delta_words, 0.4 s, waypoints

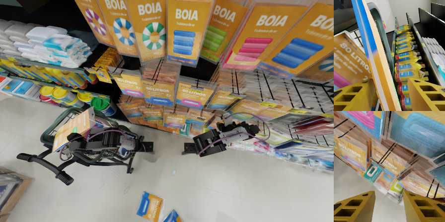R 393 728 250, -13 71 69, 93 -16 34, 35. L -656 724 141, -90 15 42, -1 -95 32, 42. Camera 1731, -1 90 43, 100 1 0

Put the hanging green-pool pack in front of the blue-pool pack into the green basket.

R open 1 L right 28 down 36 near 19 tipnear 6 ccw 2 tipright 10 open 1
